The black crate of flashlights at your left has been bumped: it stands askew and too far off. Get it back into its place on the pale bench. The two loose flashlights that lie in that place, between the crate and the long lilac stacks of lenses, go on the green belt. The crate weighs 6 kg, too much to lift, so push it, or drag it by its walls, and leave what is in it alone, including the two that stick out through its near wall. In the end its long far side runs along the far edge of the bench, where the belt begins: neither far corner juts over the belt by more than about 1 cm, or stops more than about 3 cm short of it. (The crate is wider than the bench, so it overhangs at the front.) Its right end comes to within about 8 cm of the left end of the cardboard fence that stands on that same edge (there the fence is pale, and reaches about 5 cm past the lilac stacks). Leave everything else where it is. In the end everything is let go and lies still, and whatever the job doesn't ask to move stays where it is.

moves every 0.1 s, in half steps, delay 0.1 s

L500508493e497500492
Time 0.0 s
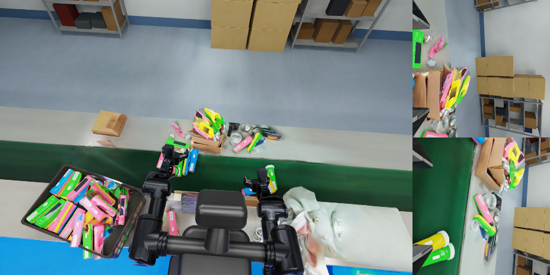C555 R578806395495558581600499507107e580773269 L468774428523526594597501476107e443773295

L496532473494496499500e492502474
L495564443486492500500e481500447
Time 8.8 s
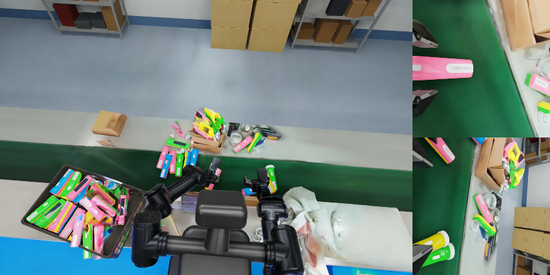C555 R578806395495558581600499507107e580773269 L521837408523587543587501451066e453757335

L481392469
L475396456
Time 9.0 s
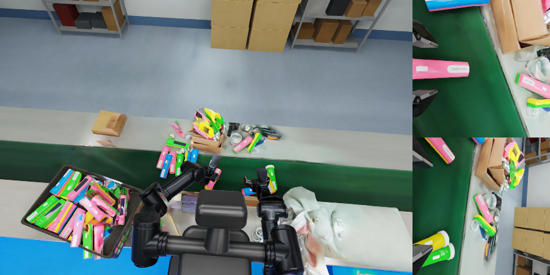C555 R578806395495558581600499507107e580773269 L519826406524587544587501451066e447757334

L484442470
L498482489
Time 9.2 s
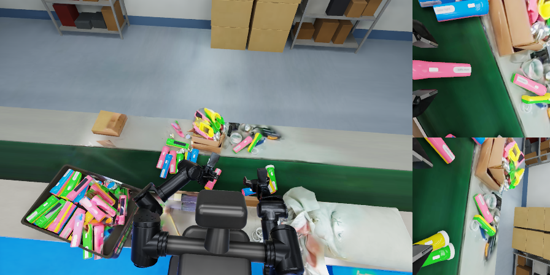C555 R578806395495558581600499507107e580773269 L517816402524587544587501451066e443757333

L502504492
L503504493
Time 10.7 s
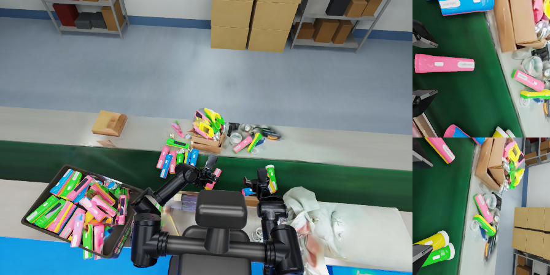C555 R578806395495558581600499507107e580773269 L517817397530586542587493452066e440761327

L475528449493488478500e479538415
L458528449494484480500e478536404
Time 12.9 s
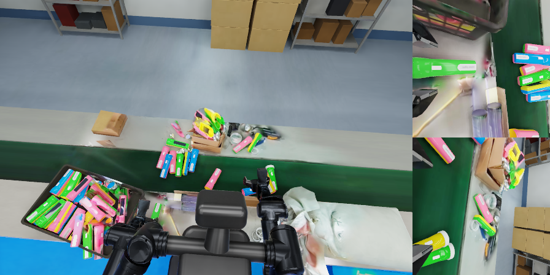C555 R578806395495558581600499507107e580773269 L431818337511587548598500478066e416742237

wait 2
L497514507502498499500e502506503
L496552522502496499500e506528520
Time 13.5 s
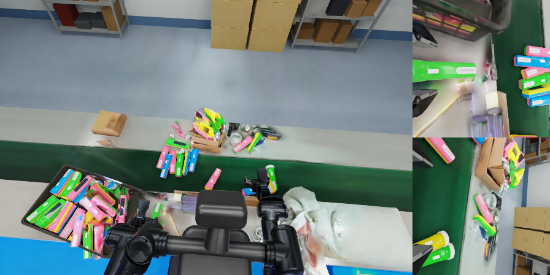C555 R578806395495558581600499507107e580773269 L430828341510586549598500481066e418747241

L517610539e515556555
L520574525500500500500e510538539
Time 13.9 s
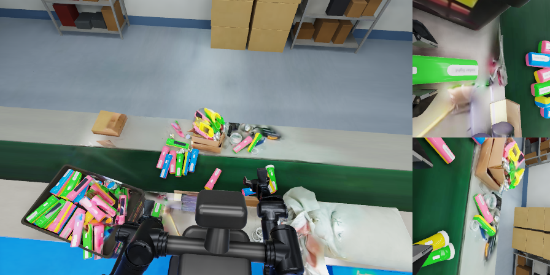C555 R578806395495558581600499507107e580773269 L432843346509586549598500482066e420754248

hold
hold
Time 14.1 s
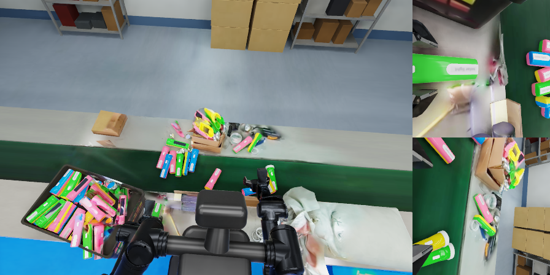C555 R578806395495558581600499507107e580773269 L432843346509586549598500481066e420754248

hold
L500502500500500500460
L500502500500500500460
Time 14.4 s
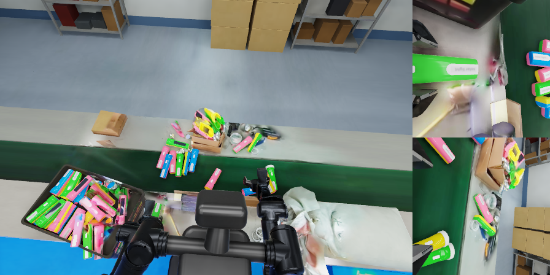C555 R578806395495558581600499507107e580773269 L432843346509586549598500482060e420754248

L500500500500500500460
L500498500500500500460
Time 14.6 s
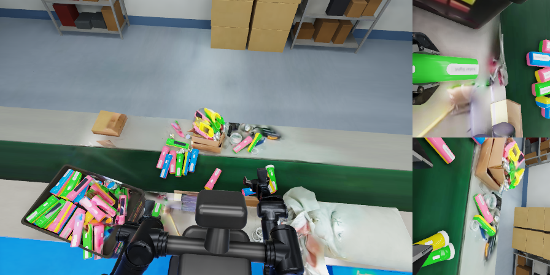C555 R578806395495558581600499507107e580773269 L432843346509586549598500481043e420754248

L503456505500500500460
L506412508500500500460
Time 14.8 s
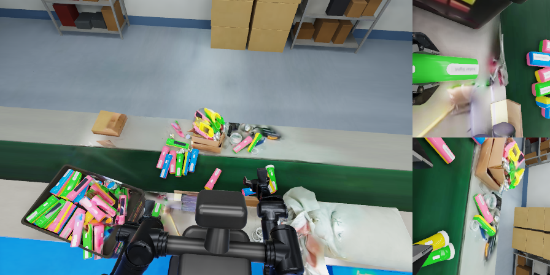C555 R578806395495558581600499507107e580773269 L432842346509587549598500481043e419754248

L515390536
L523396552
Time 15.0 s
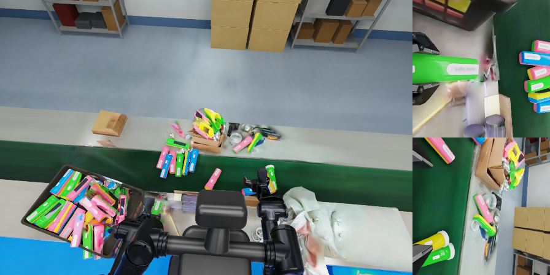C555 R578806395495558581600499507107e580773269 L434833347509587548598500481043e419754248

L519434545
L505472525
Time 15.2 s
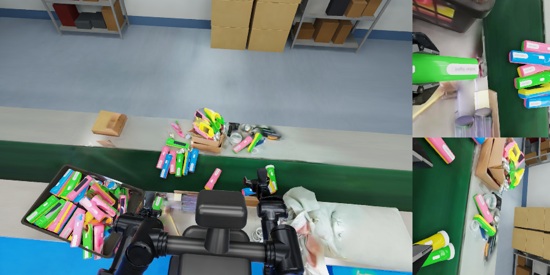C555 R578806395495558581600499507107e580773269 L436824351509587548598500481043e420756251

hold
hold
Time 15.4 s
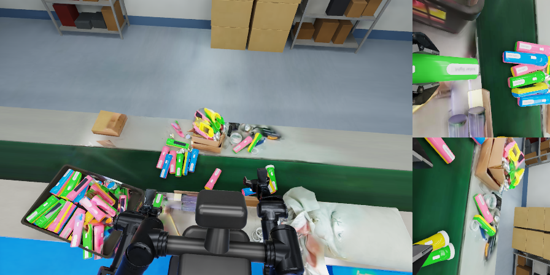C555 R578806395495558581600499507107e580773269 L436823353509587549598500481043e420757252

hold
L522498521500502500490
L544498540500506500490
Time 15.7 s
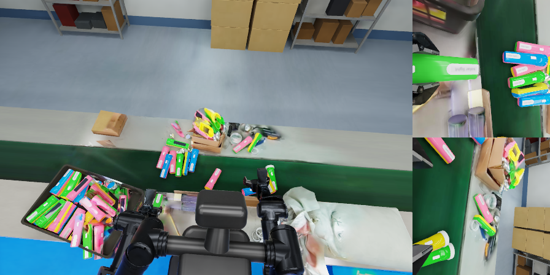C555 R578806395495558581600499507107e580773269 L437823353509587549598501481043e420757253

L555496550501508497490
L555496550502508499490
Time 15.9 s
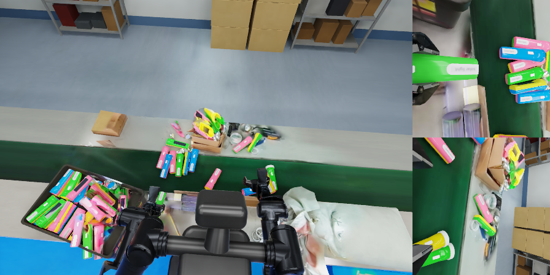C555 R578806395495558581600499507107e580773269 L441823357510587548598501479043e421760258

L558496553502508499490
L560498553502510499490
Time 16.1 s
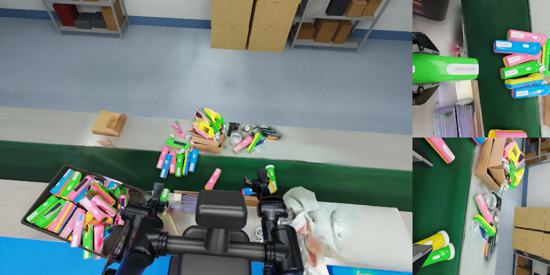C555 R578806395495558581600499507107e580773269 L446822362511587548597501476043e423763263

L539496539502506499490e499512549
L539498536500506500490e500510550
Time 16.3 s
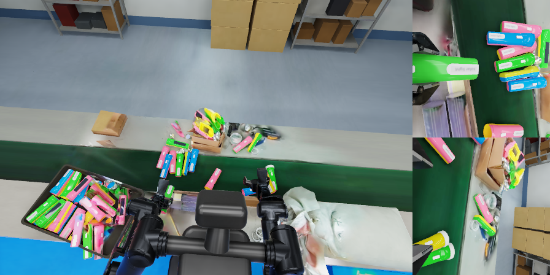C555 R578806395495558581600499507107e580773269 L452822367513587548596500474043e424766269

L542500544499508503490
L560496553502510499490
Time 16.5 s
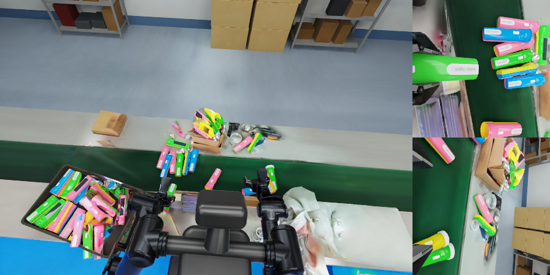C555 R578806395495558581600499507107e580773269 L456822371514587547596501471043e425768276

L542496537502506499490
L539498536500506500490
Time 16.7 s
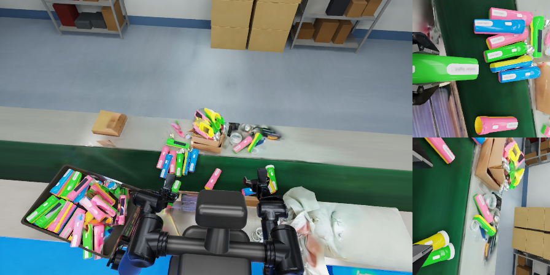C555 R578806395495558581600499507107e580773269 L460822375515587547595500469043e426769280

L546500543500508500490
L558496553502508499490e511502570
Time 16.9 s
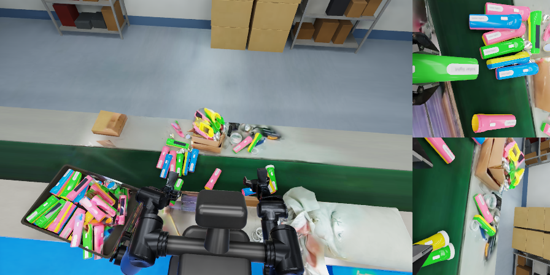C555 R578806395495558581600499507107e580773269 L464822378516587547594500467043e428770285

L538496535e502498549
L535496537500506500490
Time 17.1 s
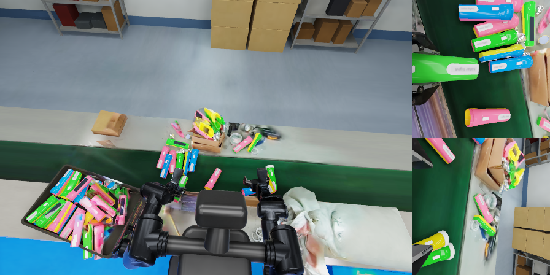C555 R578806395495558581600499507107e580773269 L470822383517587547594500465043e429770291

L545500545500508500490
L559496552502510499490
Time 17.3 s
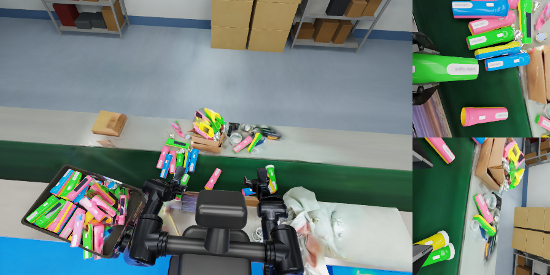C555 R578806395495558581600499507107e580773269 L473822386518587546593500463043e430770296

L541496535500506500490
L541496535500506500490
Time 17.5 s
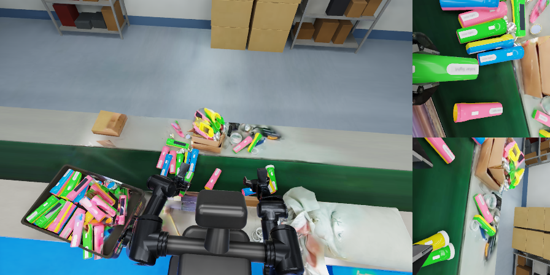C555 R578806395495558581600499507107e580773269 L478822391520587546592500460043e433770301

L546500543500508500490e507484560
L559496552502510499490e509480571
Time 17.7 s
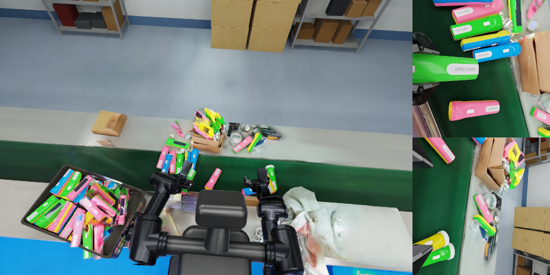C555 R578806395495558581600499507107e580773269 L482822394521587545591500459043e434769306

L530498537502506503490
L534504535501504502490
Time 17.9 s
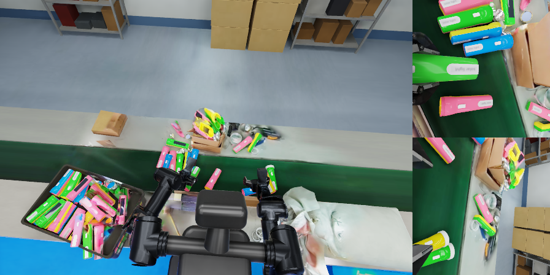C555 R578806395495558581600499507107e580773269 L487822399522587545590500456043e435767312

L547514541500506500490
L557514548500510500490e523474562
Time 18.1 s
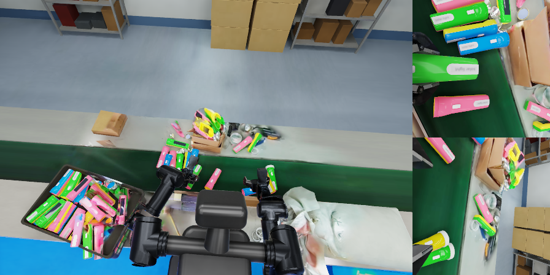C555 R578806395495558581600499507107e580773269 L490823402522587544589500455043e437766316

L537508533500506500490e508478548
L517530522
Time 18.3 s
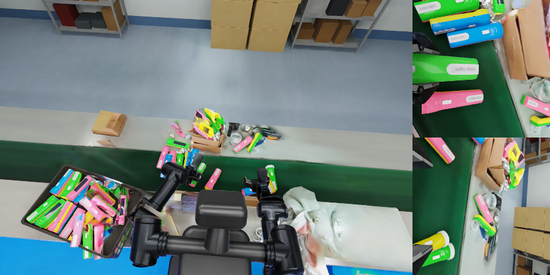C555 R578806395495558581600499507107e580773269 L496824406524587544588499452043e439764321

L512558518501502502490
L521570513498506501490
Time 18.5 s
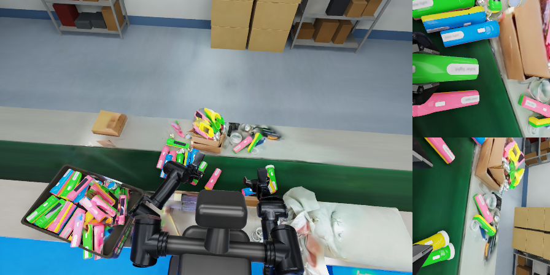C555 R578806395495558581600499507107e580773269 L497827409524586544588500452043e440763324

L514570507
L504572502
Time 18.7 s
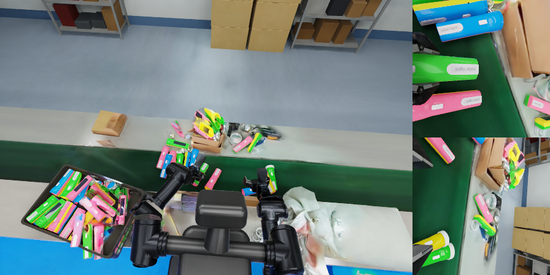C555 R578806395495558581600499507107e580773269 L499834410525586544587500450043e442763325

L499560496
L501552494
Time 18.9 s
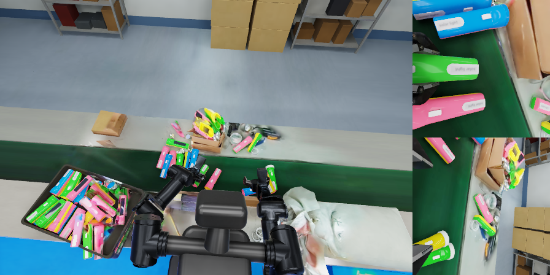C555 R578806395495558581600499507107e580773269 L499841411525586544587500450043e444763326

L502550499
L501534497498500501525
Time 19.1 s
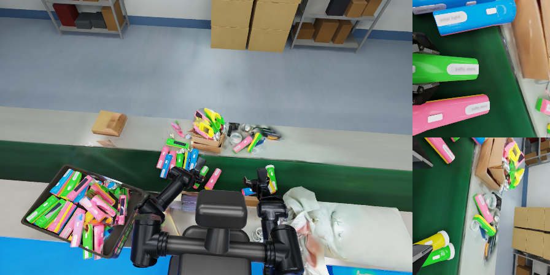C555 R578806395495558581600499507107e580773269 L499846411525586544587500450043e446763326

L501512497498500501525
L503498501501500502521
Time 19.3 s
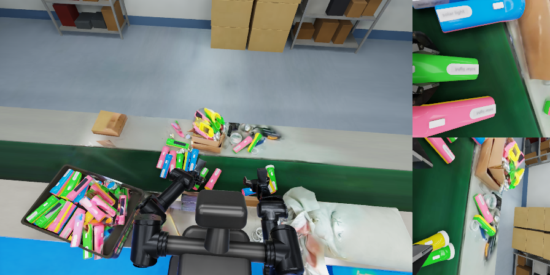C555 R578806395495558581600499507107e580773269 L499849410525587543587500450052e447763326

L502498499500500500506e488492508
L502460496e471490507
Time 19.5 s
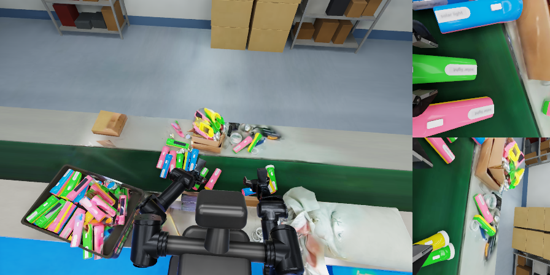C555 R578806395495558581600499507107e580773269 L500849410525587543587500450065e446762326

L492422503
L496396505503500501493
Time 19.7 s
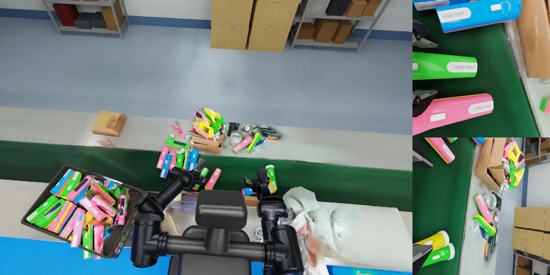C555 R578806395495558581600499507107e580773269 L500844409525587542587500450065e444762327

L494394499503500501493
L487398487502500499466
